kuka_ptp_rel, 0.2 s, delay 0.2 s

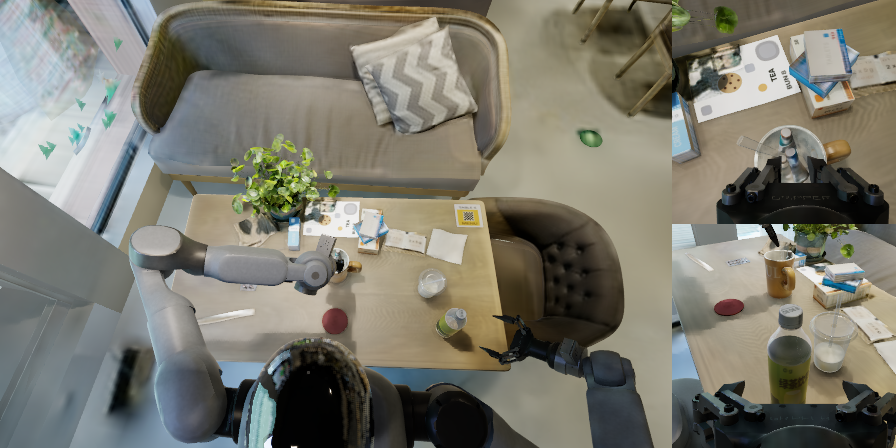R joints -145 30 81 93 43 21 -68, 220 -442 184, 41 70 -58, 87 -50 1, 99. L joints -17 -56 79 -116 -133 11 -64, 439 1 168, 45 -17 -88, -35 -94 0, 27. Camera 12 -33 1296, 44 3 -90, 3 -100 -2

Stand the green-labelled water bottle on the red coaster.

R: PTP_REL {A1 0.92, A2 -1.27, A3 -3.03, A4 1.15, A5 -0.90, A6 -0.28, A7 3.51}
R: GRIP(100.0)
L: GRIP(28.3)
